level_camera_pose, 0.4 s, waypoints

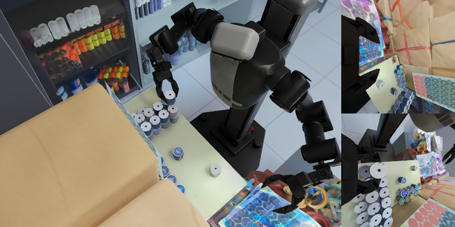R -1 1191 801, 32 77 -55, -87 1 -50, 55. L 389 1156 273, -78 59 -23, -28 1 96, 92. Camera 1380, 0 86 51, 100 0 0
R500798450532577445413501450055 L597789318422559477472501596092

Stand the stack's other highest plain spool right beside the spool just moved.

R521805418542577451424500435044
